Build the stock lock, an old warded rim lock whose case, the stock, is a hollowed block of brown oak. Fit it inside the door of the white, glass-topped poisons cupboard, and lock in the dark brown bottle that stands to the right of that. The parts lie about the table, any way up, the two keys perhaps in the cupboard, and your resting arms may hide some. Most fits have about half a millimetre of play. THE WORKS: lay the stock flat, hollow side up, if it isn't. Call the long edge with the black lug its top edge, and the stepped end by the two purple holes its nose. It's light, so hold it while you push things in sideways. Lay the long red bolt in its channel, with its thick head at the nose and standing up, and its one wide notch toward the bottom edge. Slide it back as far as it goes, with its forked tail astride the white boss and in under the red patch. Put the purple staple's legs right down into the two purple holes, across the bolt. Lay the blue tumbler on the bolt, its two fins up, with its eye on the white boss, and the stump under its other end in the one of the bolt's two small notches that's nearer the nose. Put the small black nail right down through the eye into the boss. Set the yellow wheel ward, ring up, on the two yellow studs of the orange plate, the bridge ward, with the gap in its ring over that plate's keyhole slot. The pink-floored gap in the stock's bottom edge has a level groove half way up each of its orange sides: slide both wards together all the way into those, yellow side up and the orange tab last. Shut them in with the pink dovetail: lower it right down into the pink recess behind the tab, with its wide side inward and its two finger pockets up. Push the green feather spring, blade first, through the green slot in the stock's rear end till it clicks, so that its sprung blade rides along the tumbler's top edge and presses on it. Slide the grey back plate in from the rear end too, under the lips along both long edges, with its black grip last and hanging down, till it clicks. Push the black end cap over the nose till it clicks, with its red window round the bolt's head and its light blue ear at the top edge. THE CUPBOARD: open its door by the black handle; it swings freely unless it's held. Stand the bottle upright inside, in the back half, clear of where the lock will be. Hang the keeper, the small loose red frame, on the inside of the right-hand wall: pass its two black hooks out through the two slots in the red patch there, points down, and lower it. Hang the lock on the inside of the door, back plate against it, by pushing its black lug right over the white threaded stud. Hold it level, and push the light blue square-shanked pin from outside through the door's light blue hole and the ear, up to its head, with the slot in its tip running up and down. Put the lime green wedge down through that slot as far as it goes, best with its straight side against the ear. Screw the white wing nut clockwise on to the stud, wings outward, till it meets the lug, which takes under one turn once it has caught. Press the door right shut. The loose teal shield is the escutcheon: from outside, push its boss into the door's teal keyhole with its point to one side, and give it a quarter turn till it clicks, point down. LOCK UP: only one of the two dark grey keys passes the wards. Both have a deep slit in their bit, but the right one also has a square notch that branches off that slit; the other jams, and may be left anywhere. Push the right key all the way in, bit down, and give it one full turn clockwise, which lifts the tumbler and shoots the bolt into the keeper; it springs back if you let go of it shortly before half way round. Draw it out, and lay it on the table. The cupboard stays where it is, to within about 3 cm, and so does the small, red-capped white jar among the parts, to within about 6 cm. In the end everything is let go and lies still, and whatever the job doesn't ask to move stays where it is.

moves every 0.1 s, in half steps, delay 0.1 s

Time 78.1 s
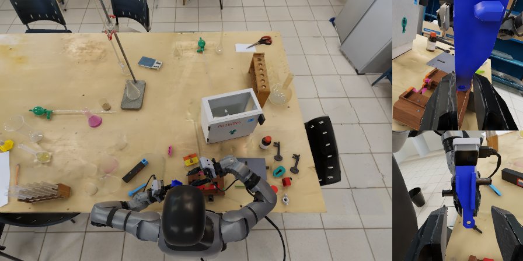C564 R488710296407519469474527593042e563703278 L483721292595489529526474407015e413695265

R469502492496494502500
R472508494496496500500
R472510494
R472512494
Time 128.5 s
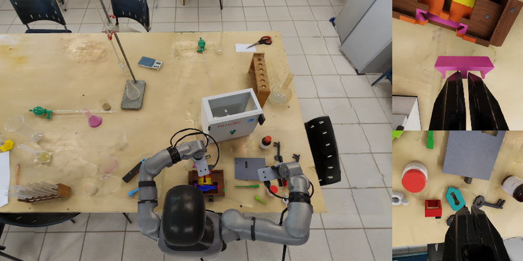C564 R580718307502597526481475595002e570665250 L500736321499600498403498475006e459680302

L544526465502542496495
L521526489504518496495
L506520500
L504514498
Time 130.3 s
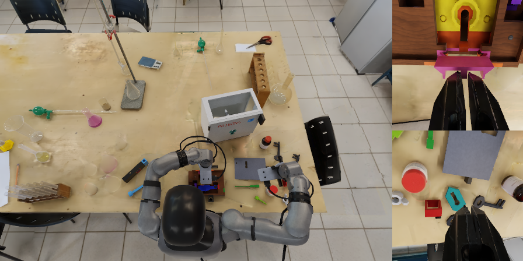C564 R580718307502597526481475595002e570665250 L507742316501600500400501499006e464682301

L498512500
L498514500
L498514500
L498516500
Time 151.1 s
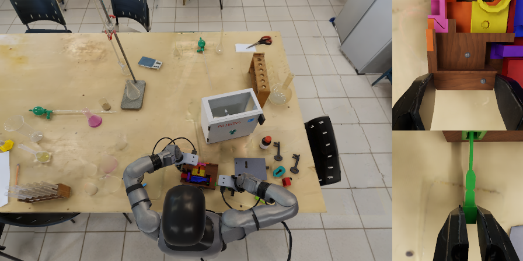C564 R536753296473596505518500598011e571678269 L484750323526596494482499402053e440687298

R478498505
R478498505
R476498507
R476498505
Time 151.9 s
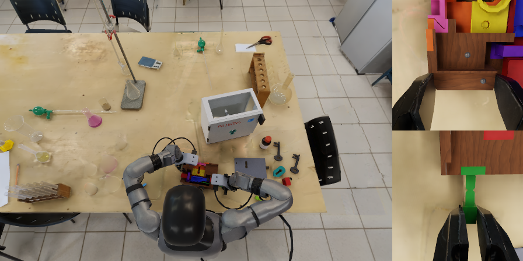C564 R528753298474596505519500598011e569681275 L484750323526596494482499402053e440687298

R472498506
R466498508502496506490
R462494508505494510490
R454490509505492514490
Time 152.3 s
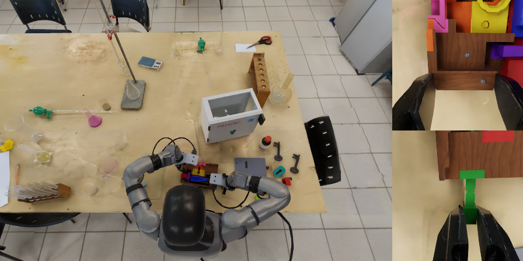C564 R527754298477597504520501598011e568682278 L483750323526596495483499402053e440687298

R454488507505492514490
R458486507503492514490
R454486507505490516490
R448484507505490518490
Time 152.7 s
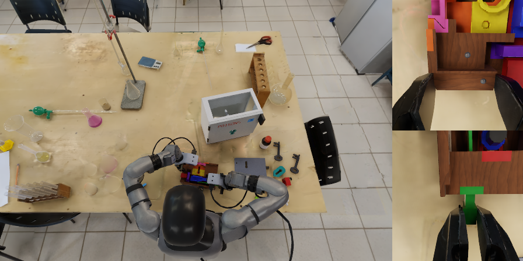C564 R525754298475597505519500598011e567683279 L483750323526596495483499402053e440687298

R446482509505490518490
R444480509505490520490
R442480509505488520490 L504500498
R442478509507488522490 L506500496
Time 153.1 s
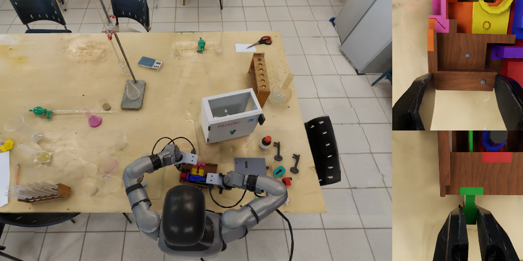C564 R524754299475597505519500598011e567684280 L482750324525597495483499401053e440687298

R440478510507488522490 L508500496
R440476510507488522490 L508502496
R440476508507488522490 L510500495
R442476507507488522490 L512500495
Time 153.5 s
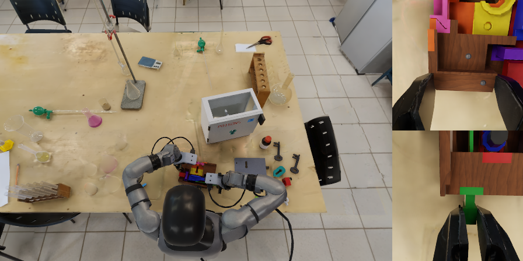C564 R522753299474596505518500598011e566684280 L481750324524597496485499401053e439687298

R444478509507488522490 L512500495
R446478509507488522490 L514500495
R446478509507488522490 L514500495500504496490
R446478509507488520490 L514500493500504496490
R448478507507490520490 L514500493500504496490
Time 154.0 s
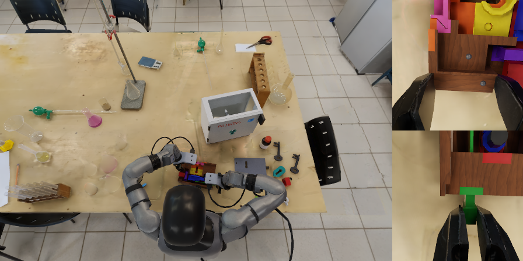C564 R522753299473596505517500598011e566684281 L481750324524597496485499401053e439687298

R448478507507490520490 L514500493500504496490
R450478507507490520490 L516500493500506496490
R450478509507490520490 L516500493498506496490
R442476509507490520490 L516500493498506496490
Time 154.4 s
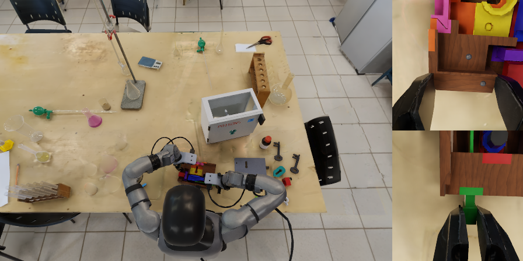C564 R521753299473596505517500598011e566684281 L481750324524597496485500401053e439687298

R437474512507490518490 L516500493498506496490
R431474512507492518490 L516500493500504494490
R429474512507492518490 L517500491500506494490
R435474512507492520490 L518500493500506494490
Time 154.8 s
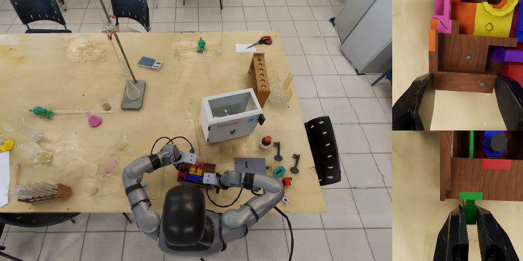C564 R520753299475597505518500598011e565685283 L481750324523597496485500401053e439687298

R437474512507492520490 L519500491498506494490
R435472514507492520490 L519500491498506494490
R435472514507492520490 L517500491498504494490
R433472512507492520490 L519500491498506494490
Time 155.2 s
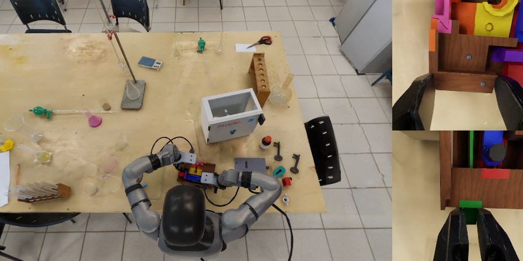C564 R518753299477597505518500598011e563686285 L480750324524597496485500401053e439687298

R431472514509492521490 L519500491498506494490
R429472514507492522490 L519500491498506494490
R433472514507492524490 L521500491498506494490
R435472514509490523490 L523500489498506494490
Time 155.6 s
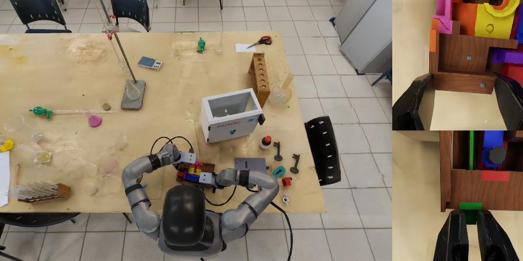C564 R517753300479598505519500598011e561686286 L480750325523597497486500401054e439687298

R437472514509490523490 L525500488498508494490
R439472514509490523490 L525500488498508494490
R439472514509490523490 L525500486498508492490
R439472514510492525490 L525500486498508492490
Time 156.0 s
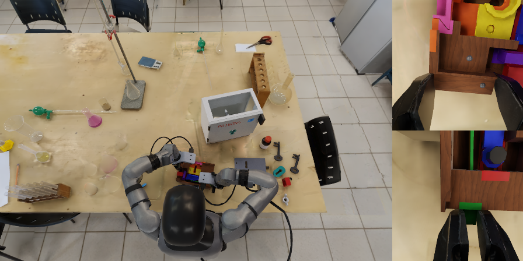C564 R517753300479598505519500598011e561686287 L480750325523597497487500401054e439687298

R439474514510490525490 L525500486498508492490
R439474514510490525490 L525500486498508492490
R439474512509490523490 L525500486498508492490
R439474512508492526490 L525500486498508492490
R450478509507494520514 L525500486498508492490
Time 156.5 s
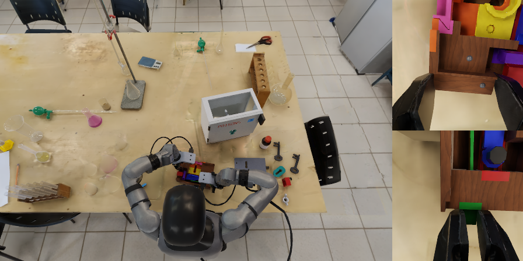C564 R517753300479598505519499598011e561686287 L480750325523597498487501401054e439687298

R460482508505494516511 L525500486496508492490
R468486508505494512508 L525500486496508492490
R477490511507496510500 L527500486496510492490
R479492509504496508500 L525500484496510494490
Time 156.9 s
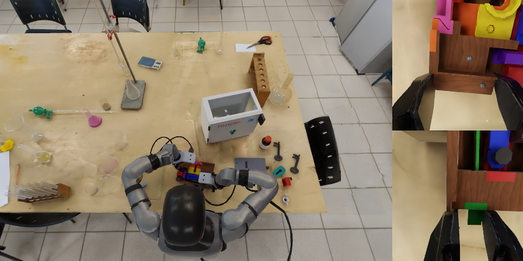C564 R516753299478598503519501598021e561686287 L480750325523597498487501401054e439687298

R480492507504496508500 L525500484496508494490
R482492507504496506500 L523500485496508494490
R484494507504498506500 L521500485496508494490
R486496507504498504500 L521500485496508494490
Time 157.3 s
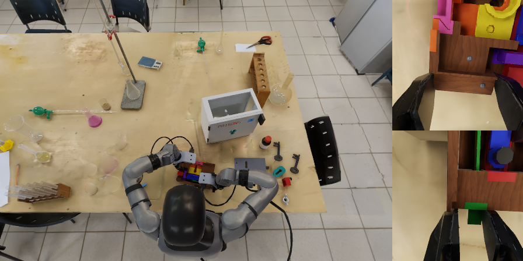C564 R517753299479598503519501598021e561686287 L480750325523597498486501401054e439687298

R490496509 L521500485496508494490
R490496509 L521500485496508494490
R488496507 L521500485496508494490
R488496507 L519500485496508494490
R488496507 L519500485496508494490
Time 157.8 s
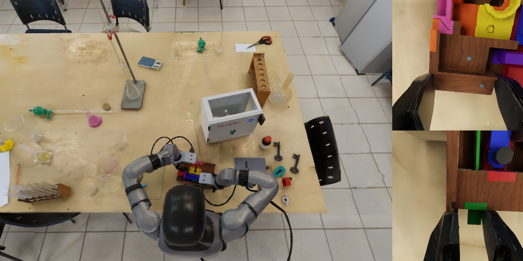C564 R517753299479598503519501598021e561686287 L480750325523597498486501401054e439687298

R488496507 L519500485496508494490
R488496507 L519500485496508494490
R488496507 L519500485496508494490
R488496507 L519500485496506494490
R488496507 L519500485496508494490
R488496507 L519500485496508494490
R488496507 L519500485496508494490
R490490507 L519500485496506494490
R490484505 L519500485496506494490
R494462504 L519500485496506494490
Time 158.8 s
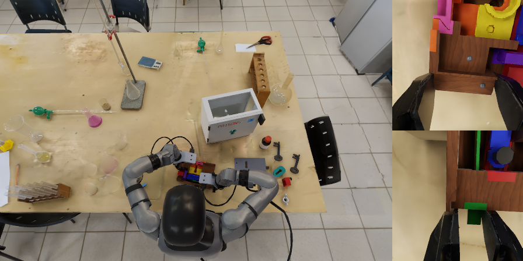C564 R517753299479598503519501598021e561685287 L481750325524597498486502401054e439687298

R498442506 L515500485494506496490
R533448516502500500500 L513502485494506496490
R566468524498502494500 L509502487494504496490
R606490538497502484500 L498502496
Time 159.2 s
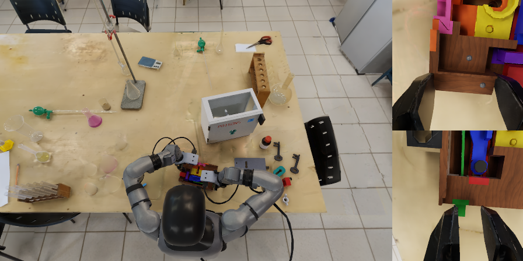C564 R520745300478597504519500598021e564680284 L484750324526596496482501402054e440687298

R621500545497500482500 L496502498
R633502550499498480500 L496504498
R633502548497494482500 L496504496
R637500546497492480500 L496504496
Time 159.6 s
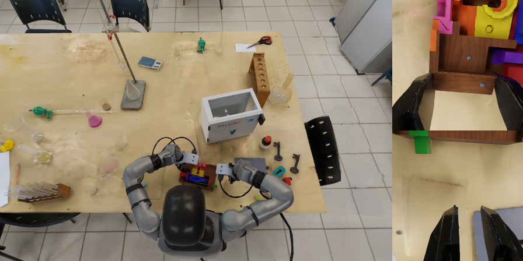C564 R540744307486599502519501598021e568676276 L484750324527596496482501402054e440687298

R639500544497490480500 L496504498
R643496541497490476500 L496504500
R645494539497490476500 L498502498
R645490537498490472500
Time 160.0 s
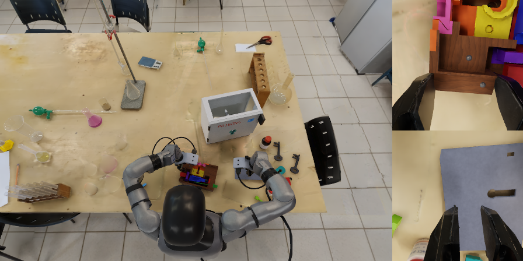C564 R562744315496600499513501599021e569676274 L484750324527596495482500402054e440687298

R646488535500490472500
R614498523501494476500
R585506511501500482500
R546506501499502490500
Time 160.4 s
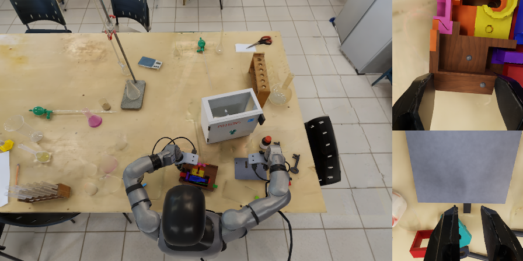C564 R582744320509600499506501600021e567680278 L484750324527596495483500402054e440687298

R530502500502504494500
R520498499502504496500
R516498499
R514496499
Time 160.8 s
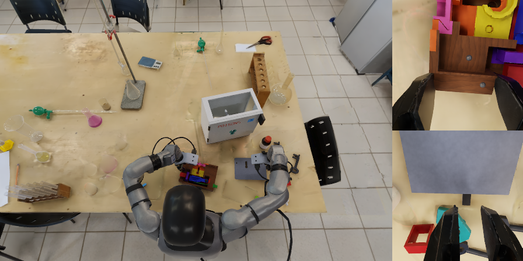C564 R585745320511599499505501600021e567682279 L484750324527596495483500402054e440687298

R514496499
R514496497
R512498499
R506498500
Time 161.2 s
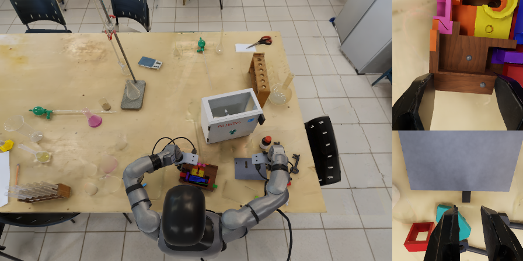C564 R586745320512599499506501600021e567682279 L484750324527596495483500401054e440687298

R504498500
hold
hold
R504512500
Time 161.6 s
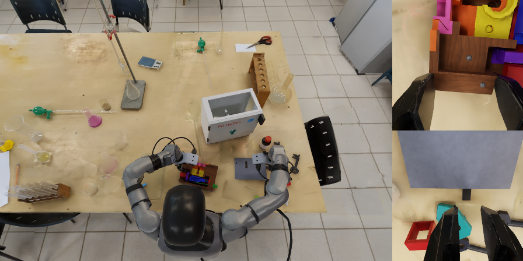C564 R586745320513599499507500600021e567682280 L484750324527596495483500401054e440687298

R508524500
R510534499
R506534502
R506532502
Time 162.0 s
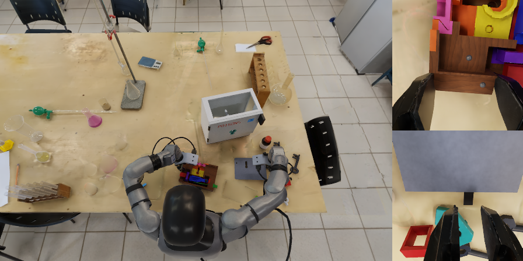C564 R588749320513599498506501600021e566685281 L484750324527596495483500401054e440687298

R508528500
R504520500
R502514502
R500508502
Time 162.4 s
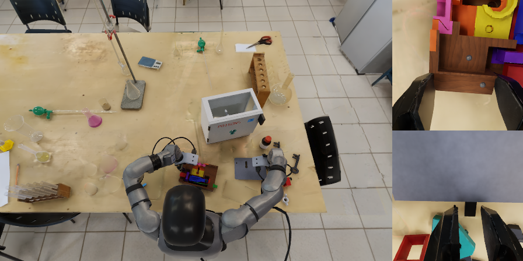C564 R589754320513599498506501600021e565688282 L484750324527596495483500401054e440687298

R500504500
hold
hold
R500502498500500500478
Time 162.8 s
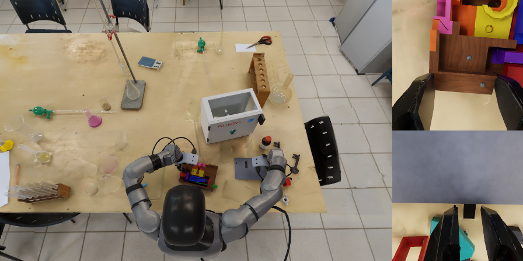C564 R589754320513599499506501600021e564689282 L484750324527596495483500401054e440687298

R500502500500500500478
R500502498500500500491
R502502498500500500491
R500502498500500500491
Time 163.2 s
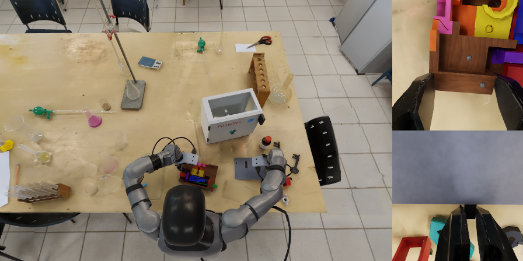C564 R589754320513599499506500600010e565689282 L484750324527596495483500401054e440687298

hold
hold
hold
hold
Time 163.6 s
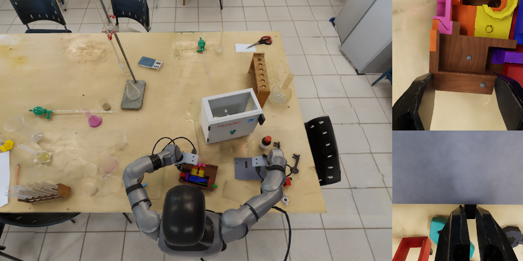C564 R589754320513599499506500600010e565688282 L484750324527596495483500401054e440687298

R500496498
R500490498
R496470498
R494450500
R461458478500506508491
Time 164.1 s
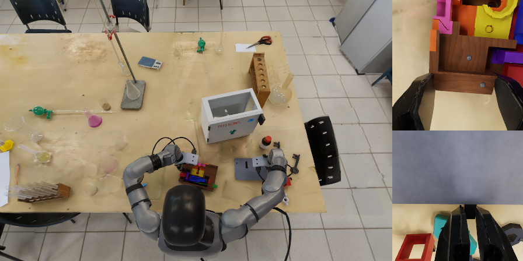C564 R589752319513599499506500600010e566686280 L484750324527596495483500401054e440687298

R429478452499510516491
R400494432501514520491
R384500433505514520491
R388508433505516514491
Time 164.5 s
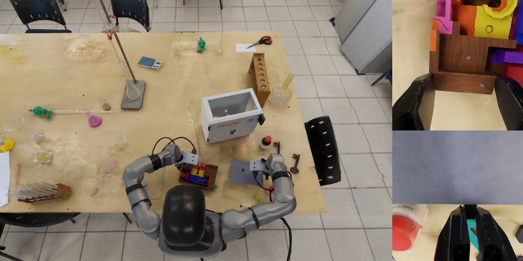C564 R579747310506600498515501599010e570677271 L484750324527596495483500401054e440687298

R388518439505514512491
R416514467504508506491
R439504492
R465496512
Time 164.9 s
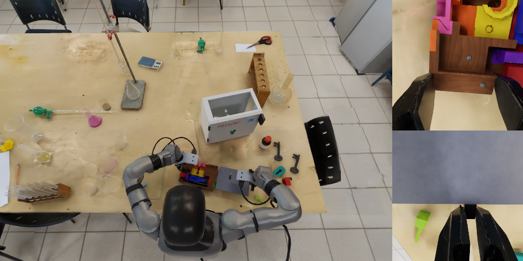C564 R564750299501600499524501597010e572674266 L484750324527596495483500401054e440687298

R477494515
R483494513504494504491
R483494515504494504491
R485494515504494504491
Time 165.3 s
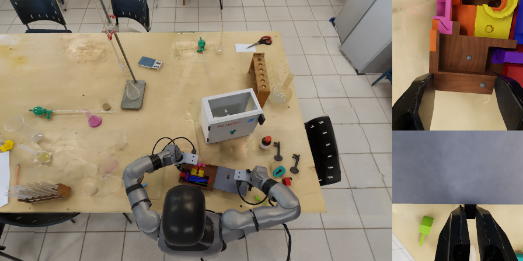C564 R562750299502600498526501597010e571675267 L483750324526596495483500401054e440687298

R483494515506494504491
R483494515506494504491
R485494513504494504491
R487496509504494504491
